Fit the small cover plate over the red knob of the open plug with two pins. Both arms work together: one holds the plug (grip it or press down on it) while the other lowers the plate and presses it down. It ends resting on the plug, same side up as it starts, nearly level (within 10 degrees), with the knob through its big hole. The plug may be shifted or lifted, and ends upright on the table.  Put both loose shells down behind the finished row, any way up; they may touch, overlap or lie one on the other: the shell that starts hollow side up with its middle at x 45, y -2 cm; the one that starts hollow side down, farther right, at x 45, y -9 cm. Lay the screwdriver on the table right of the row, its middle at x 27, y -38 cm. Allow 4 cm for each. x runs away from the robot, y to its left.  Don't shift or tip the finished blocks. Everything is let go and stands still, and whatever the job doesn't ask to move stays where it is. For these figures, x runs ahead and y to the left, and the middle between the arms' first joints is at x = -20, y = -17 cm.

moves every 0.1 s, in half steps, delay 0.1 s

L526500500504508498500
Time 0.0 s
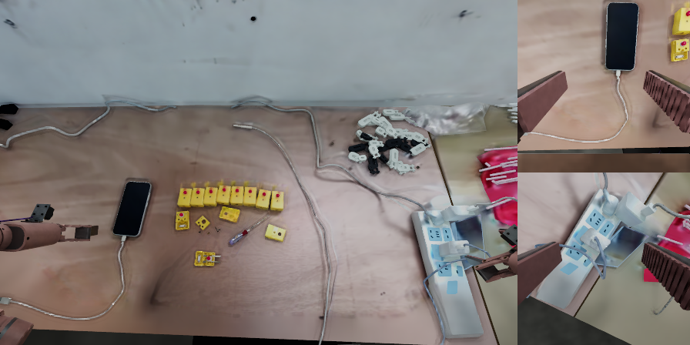C566 R610666276499596529581484556082e637637225 L389665288502596528600500494082e363639242

L554502497508516496500
L592502496513528491490
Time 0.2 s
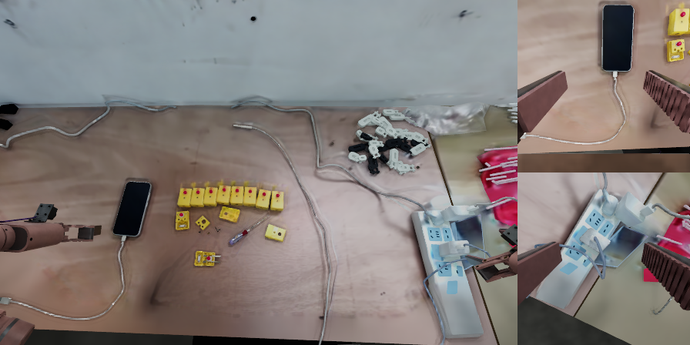C566 R610666276500596529581483556082e637637225 L393665289504595530600499490082e364639242

L620502495517538489490e500508496
L630502492517542487487e514514493
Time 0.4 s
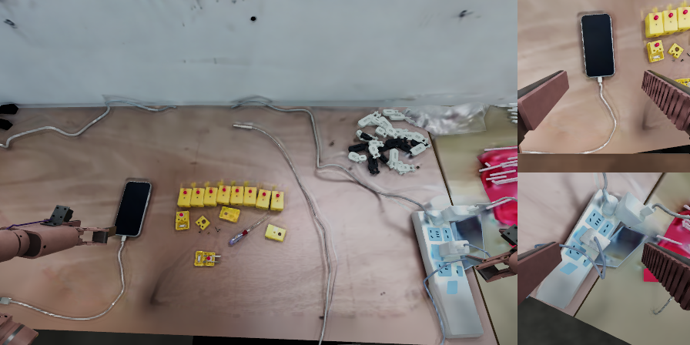C566 R610666276500596529581483556082e637637225 L405665289511593536598497478076e366641242

L630504492517542489494
L634502492519542487491
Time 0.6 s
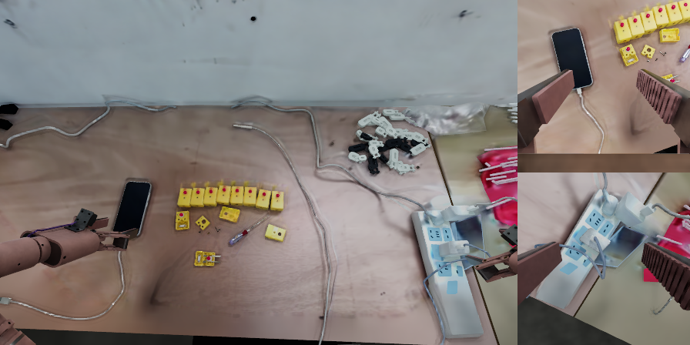C566 R610666276500596529581483556082e637637225 L418665289521589540593495463069e368643241

L636502490519542487493e543530477
L634504490517540487489
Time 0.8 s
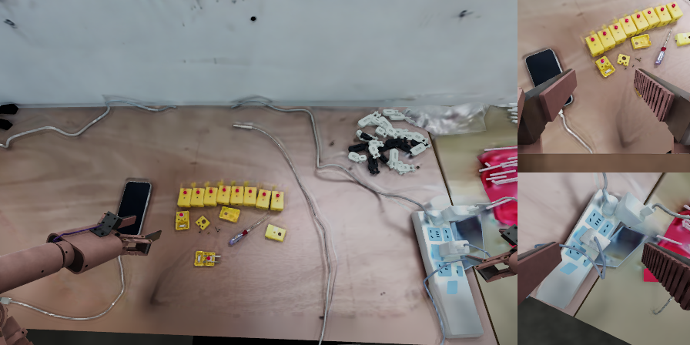C566 R610666276500596529581483556082e637637225 L433664289532585543585495448064e372646239

L632504490517542489493
L630504490517542489490
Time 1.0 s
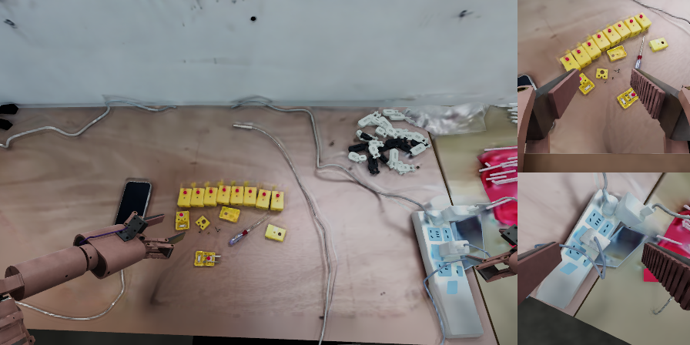C566 R610666276500596529581483556082e637637225 L447664288542580543576495435057e375648237

L632502490517540487494
L606526492513532489493
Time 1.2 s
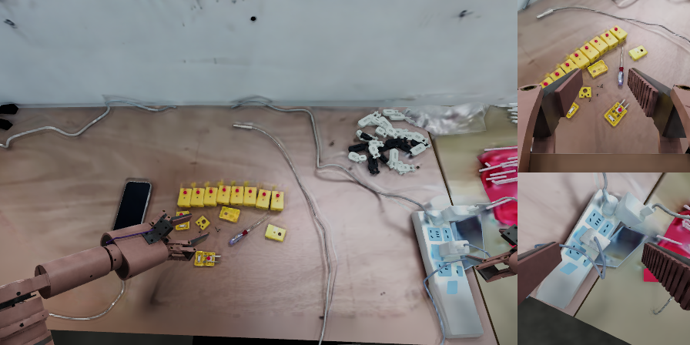C566 R610666276500596529581483556082e637637225 L462664288552575541564498423052e377649236

L582550493510526493500
L540578494504512498500
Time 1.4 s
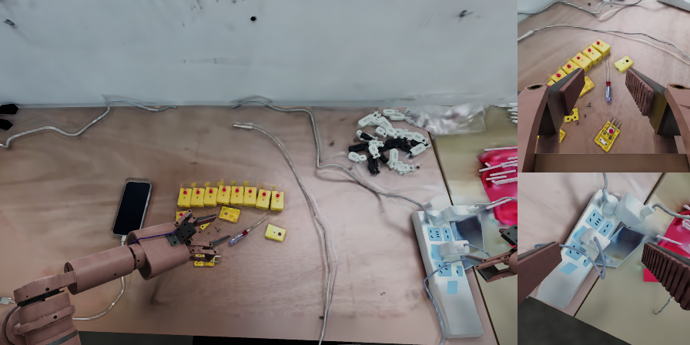C566 R610666276500596529581483556082e637637225 L473667288560570539555500416048e378651234

L508594496
L498578492
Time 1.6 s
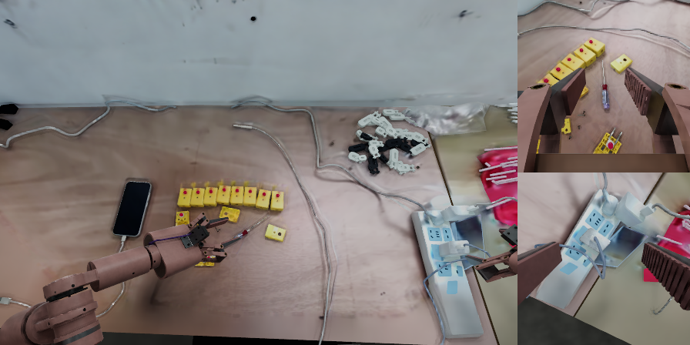C566 R610666276500596529581483556082e637637225 L476676288561569538552501414047e377653230

L498552492
L500524496
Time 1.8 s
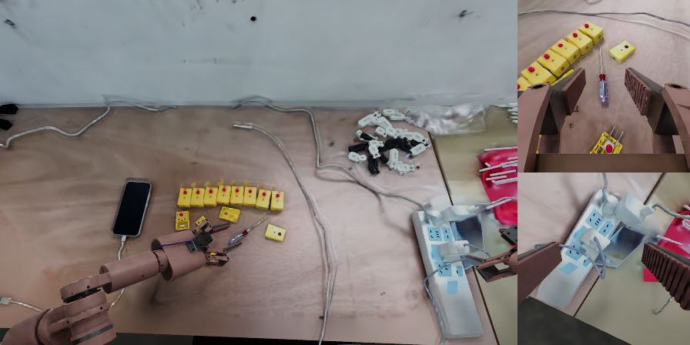C566 R610666276500596529581483556082e637637225 L476683287561570538552501414047e375654226

L498508496
hold
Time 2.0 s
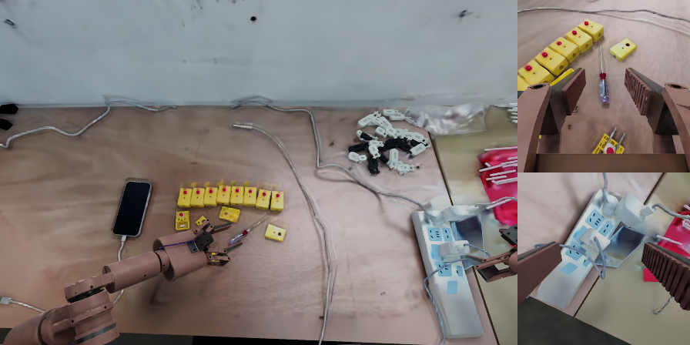C566 R610666276500596529581483556082e637637225 L476685287561570538552501414047e375655225

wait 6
L510522507500494498489
L519544517500486498489
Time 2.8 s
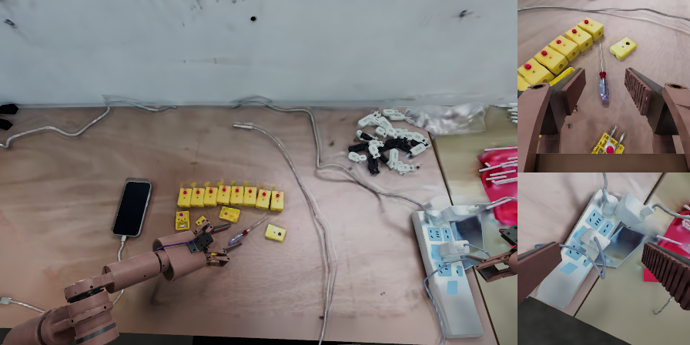C566 R610666276500596529581483556082e637637225 L476686288561570538552501415045e375655224

L515550509498488500491
L508546504
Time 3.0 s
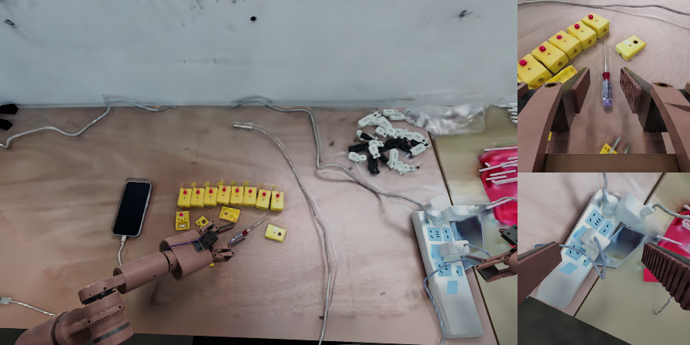C566 R610666276500596529581483556082e637637225 L478690289559569541557501418036e378657221

L502534502
L498524500
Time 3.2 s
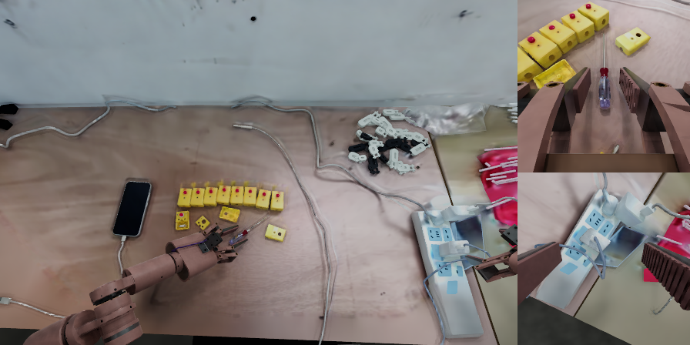C566 R610666276500596529581483556082e637637225 L479695289559569541557500418035e379657219

L500510500500498500472
L500504500500498500472
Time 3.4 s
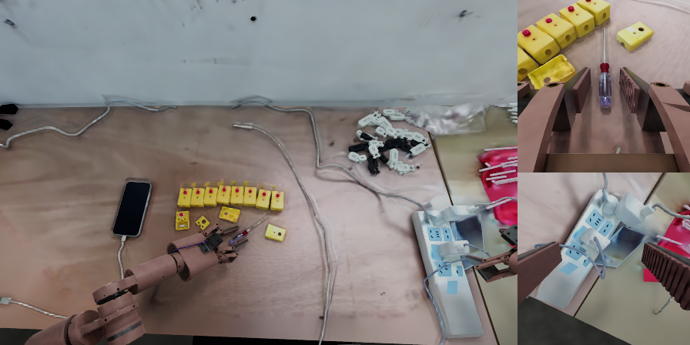C566 R610666276500596529581483556082e637637225 L478697289559569542558500418029e378658219

L502500500500500500483
L500500500500500500495
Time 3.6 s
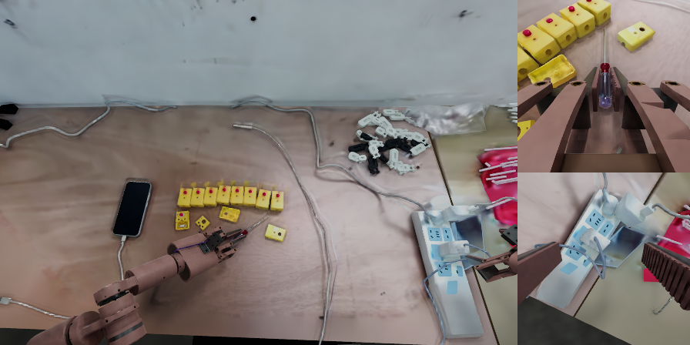C566 R610666276500596529581483556082e637637225 L479697290559569542558500419012e379658218

L500500500500500500495
L500502498500500500495
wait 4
L498474498
L496448496
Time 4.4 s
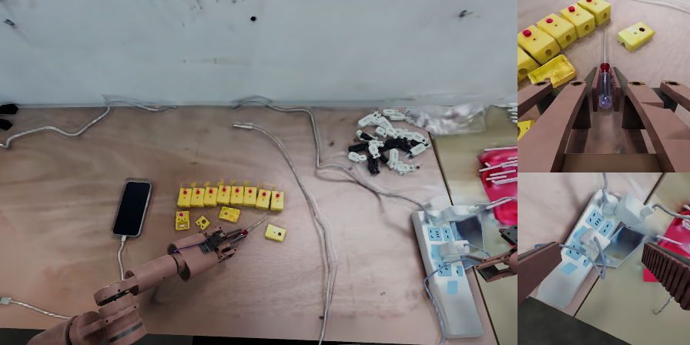C566 R610666276500596529581483556082e637637225 L478696289558570542558500419012e379658218

L526436500502502500490
L556438505502504500490
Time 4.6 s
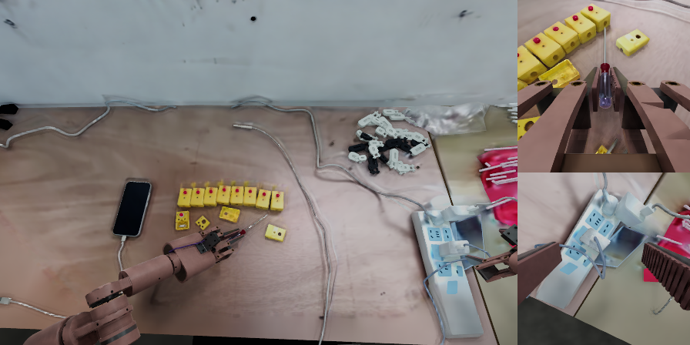C566 R610666276500596529581483556082e637637225 L478691289558570542558500419012e380657220

L599460510500508498490
L625488514500508498490
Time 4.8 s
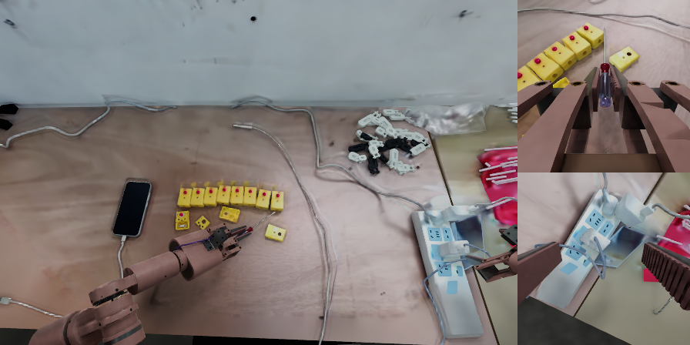C566 R610666276500596529581483556082e637637225 L486686290559570541557501418012e387656225

L633496516502508500490
L635494514502510500490
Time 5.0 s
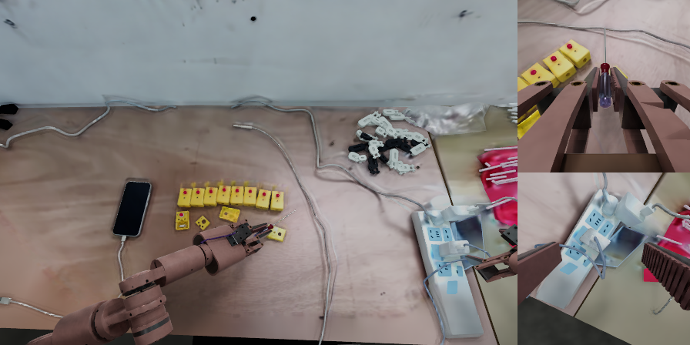C566 R610666276500596529581483556082e637637225 L499686291560570539554500416012e397653230

L635494514500510498490
L633496516500508500490
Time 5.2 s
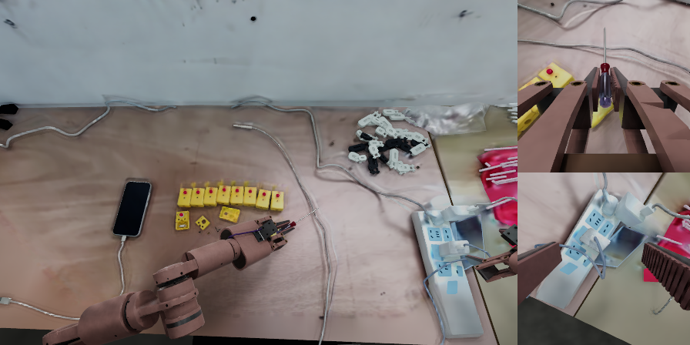C566 R610666276500596529581483556082e637637225 L513686292561570537551501414012e408649233

L633494516500508500490
L633492514500508498490
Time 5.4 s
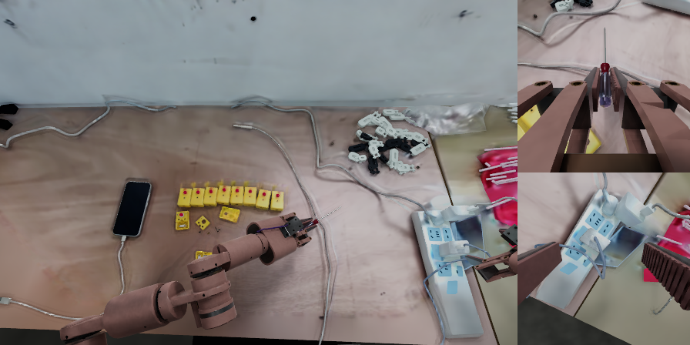C566 R610666276500596529581483556082e637637225 L528686294562570535548501412012e419643236

L601508510502506500490
L568524506502504500490e555436519
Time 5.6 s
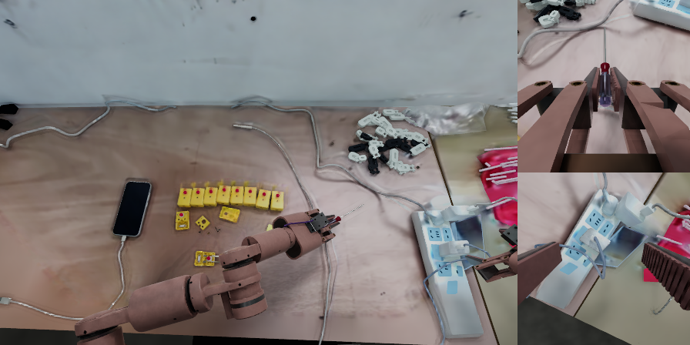C566 R610666276500596529581483556082e637637225 L541686295564569533546500411012e429635239

L532542504e525462517
L506548506
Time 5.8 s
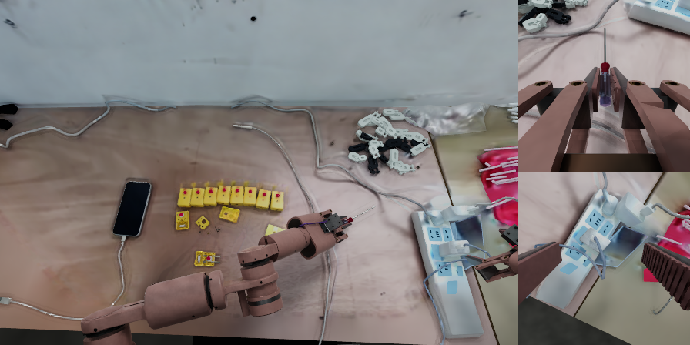C566 R610666276500596529581483556082e637637225 L547689296564569532545500411012e433630240

L500540500
L500524498
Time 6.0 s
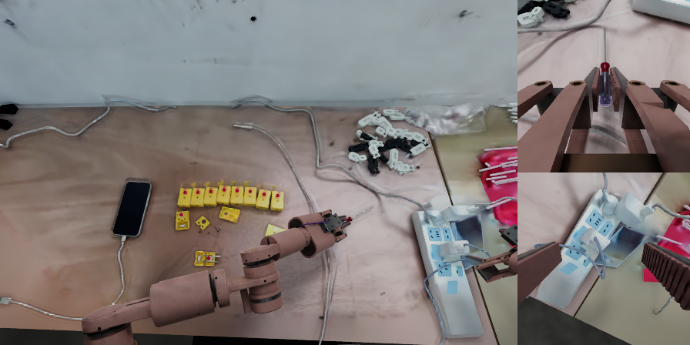C566 R610666276500596529581483556082e637637225 L547694296564569533545501411012e435629240

L502510500500500500516
L500504500500500500516
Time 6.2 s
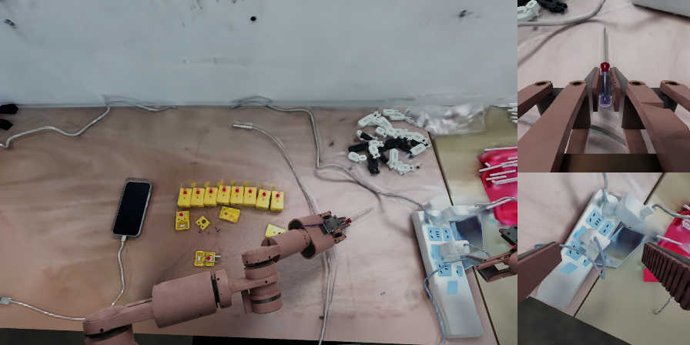C566 R610666276500596529581483556082e637637225 L547696296564569533545501411013e435628240

L500500500500500500513
hold
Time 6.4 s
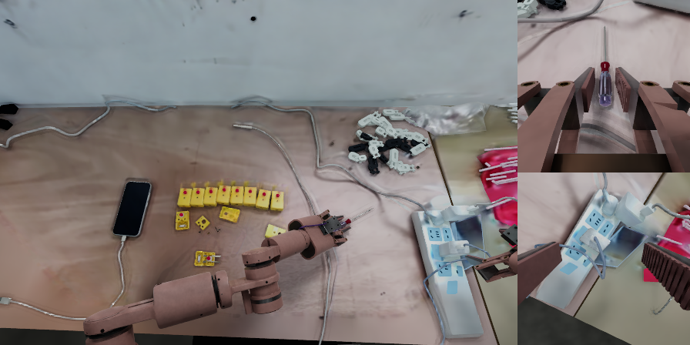C566 R610666276500596529581483556082e637637225 L547697296564570533545501411025e435628240

hold
hold
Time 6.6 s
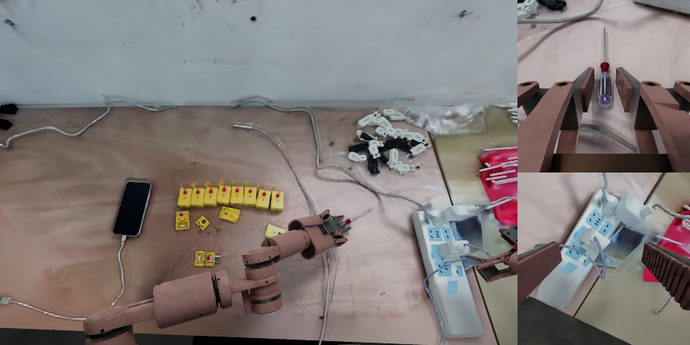C566 R610666276500596529581483556082e637637225 L547697296564570533545501411026e435628240

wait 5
R476504499502496504500 L500476500
R452506499503490510500 L500450500
R416510499505484518495 L472444500496498504500
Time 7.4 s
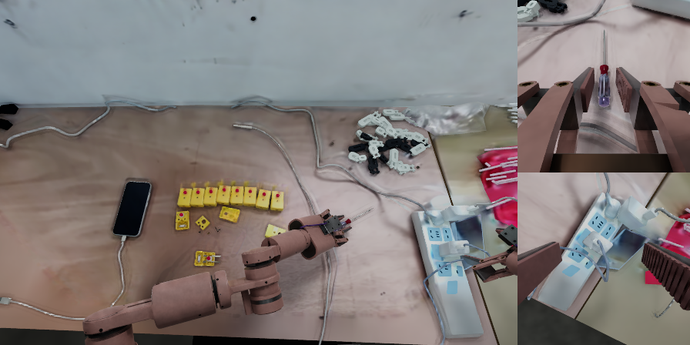C566 R607666276497595530581485557082e636638224 L547693296564570533545500411026e434629240

R386514499509480521495e481522483 L440448500491496511500
R372518496509476523492e479526477 L406470502487492519500e450504537
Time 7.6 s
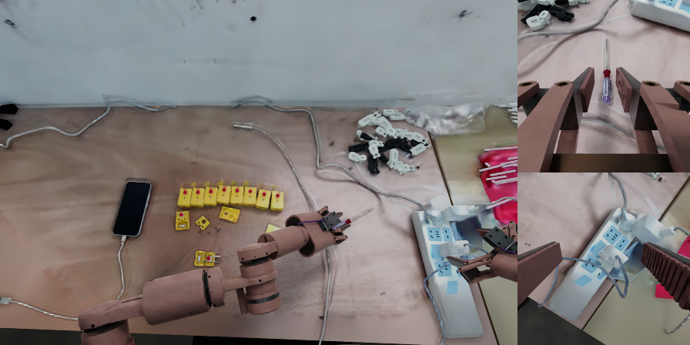C566 R596667276488594532578489562080e633640223 L543687296561572532546499411026e431629243

R371520494507474524495 L382492501483488523500
R365518494508474526494 L372496504483488523506
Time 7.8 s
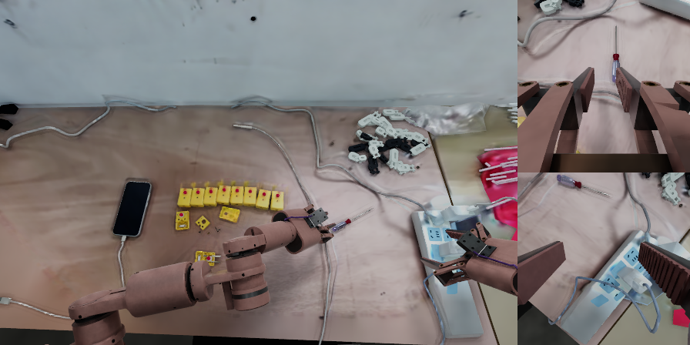C566 R582669276477591534573493568075e630643221 L531685295554579529549498413026e426630246

R365518494510476525500 L374496504483488523506
R367518494510476525494 L374498502483488523507
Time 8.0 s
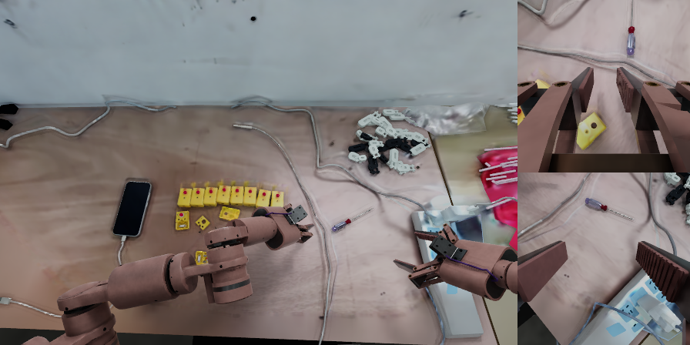C566 R568671276465587535566497575072e625648218 L517685295545585526553497416029e421630249

R367518492508474526495 L374496502483488523500
R367518492508476526493 L374496502483488523505
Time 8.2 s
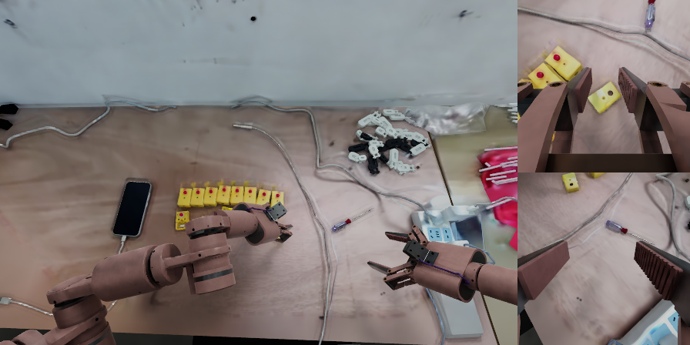C566 R554672276453582534558499581069e619651214 L504685295536591522558497418033e417629252

R365518492508476526495 L376494504483488523500
R365518492508474526494 L374496502483488523505
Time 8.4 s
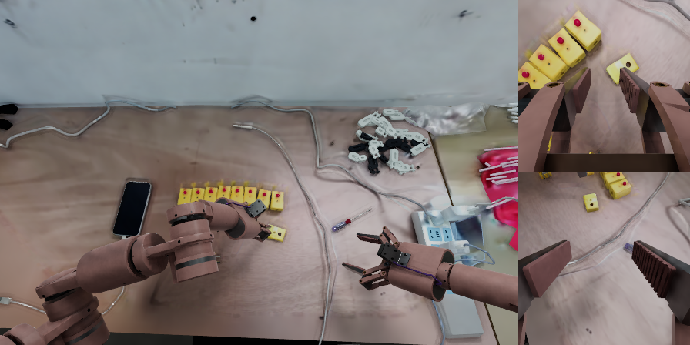C566 R539674275443575532551502586065e614654210 L490685295527595517561497421035e412628255

R367518492508476526500 L374496502483488523500
R367518492508476526494 L374496502483488523500
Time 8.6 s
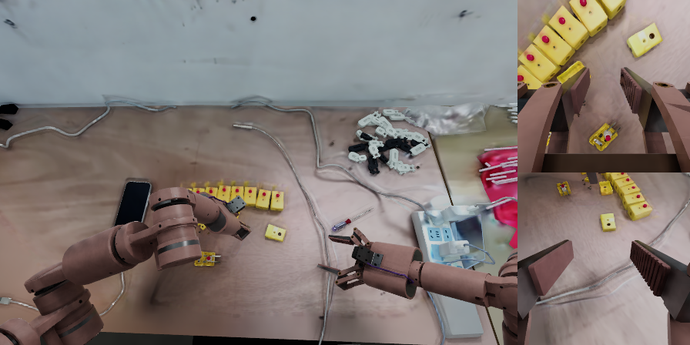C566 R525676275433568529542503591062e608656207 L476685295518598512565498424038e408627257

R367516492508474526500 L376496504483488523500
R365516492508474526494 L400506502485490519500
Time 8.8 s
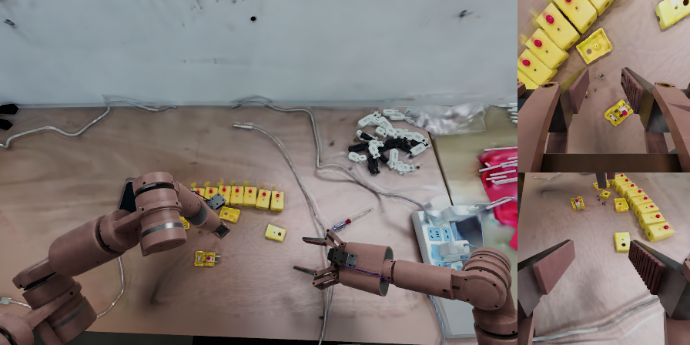C566 R511678274425561524533503595059e602657205 L463684295509599506569499428039e405625259

R365516494506476526500 L424516501489492515500
R367514494506476526494 L460524500494496508500
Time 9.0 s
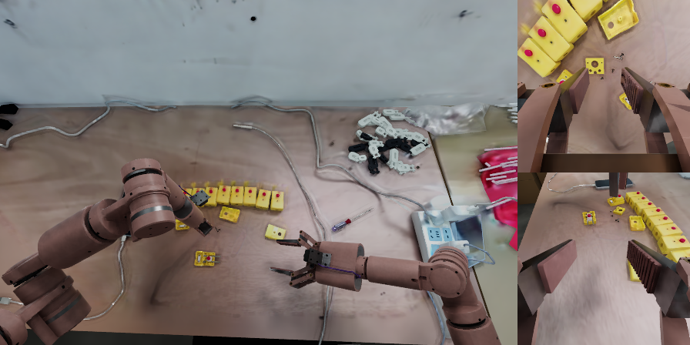C566 R497680274417553518523502597056e595657205 L453685295502600502572500430039e402624260

R371514494507476524495 L486528501
R395524494505484518493 L496516498
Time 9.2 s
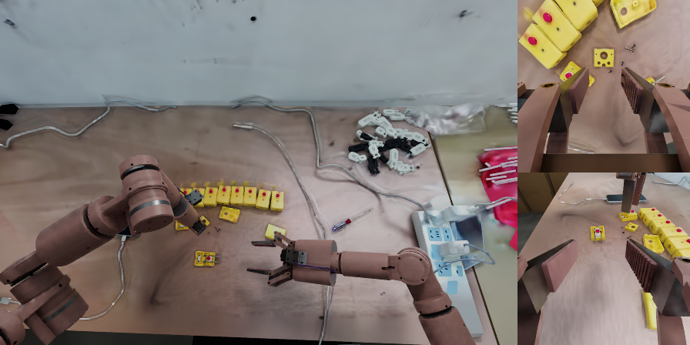C566 R483682274411544512513501599052e587655207 L450687296500600500573500431039e400625260

R418530497501492510500 L498504498
R448528499498496504500
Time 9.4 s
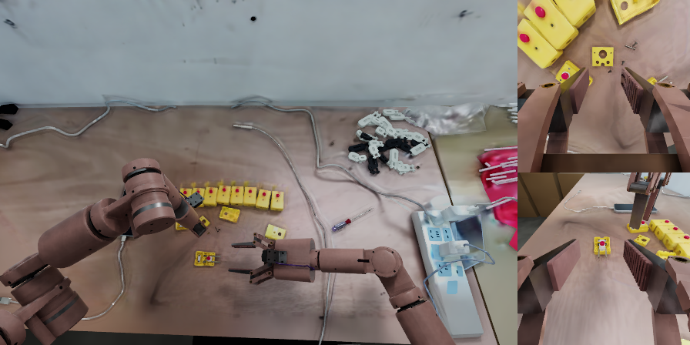C566 R473685273408539508508499600048e580653210 L449689295500600500573500431039e400625260

R468520500
R486512501
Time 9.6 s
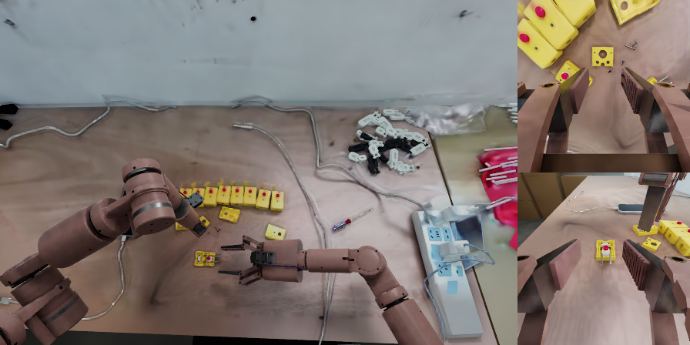C566 R468688273408538506507500600047e576651211 L449689295500600500573500431039e400625260

R496502500
hold
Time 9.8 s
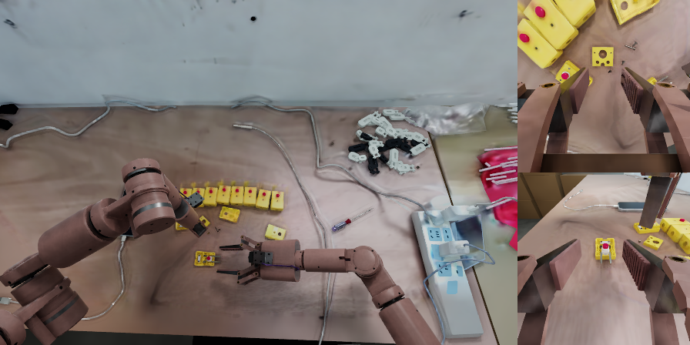C566 R467689273408538506507500600047e575651211 L449689295500600500573500431039e400625260

hold
R488512503 L502516508
R478526507502498500500 L503530514500504500500
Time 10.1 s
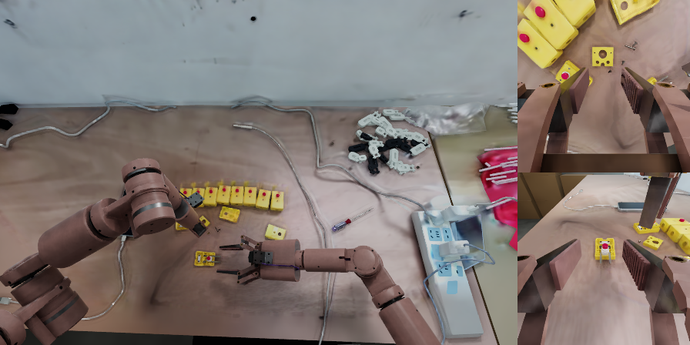C566 R466689273408538506507500600047e575650212 L449690296500600500572500431039e400625260

R476526507 L500534508
R478522505 L500532502
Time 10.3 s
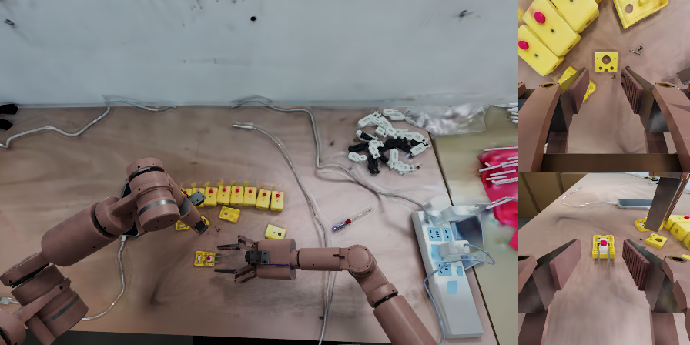C566 R464692274408538506506499600047e573649213 L450693297500600500571500430039e400626260

R484514503 L500524498
R490510501 L500516498
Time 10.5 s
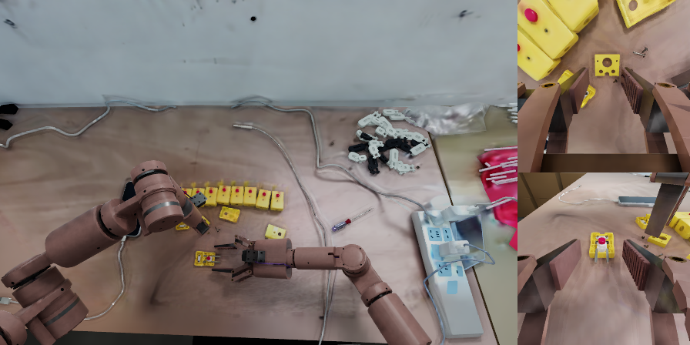C566 R462695275408538506506499600047e571647215 L450696297500600500571500430039e400626259

R492510500 L500514500
R492508500 L498514500
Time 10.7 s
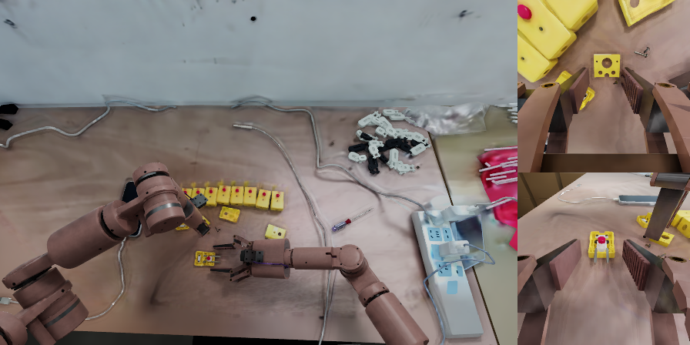C566 R461696275408538506506499600047e569646216 L450697297500600500571500430039e400627259

R494504500498500500478 L500508500500500500481
R498500500498500500478 L500502498500500500481
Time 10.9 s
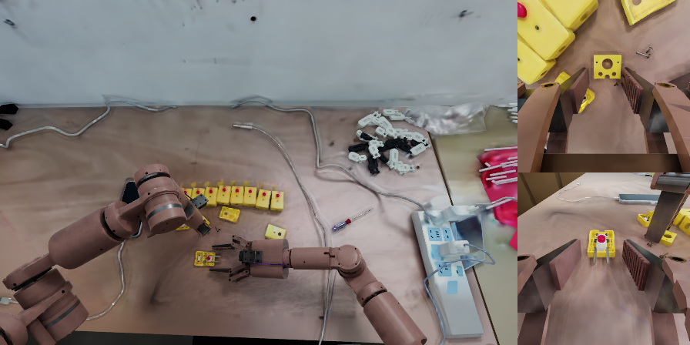C566 R460696275408538506506499600043e569646216 L450699297500600500571500430036e400627258

R500500500500500502486 L500500500500500500488
R500500500500500502493 L500500500500500500492
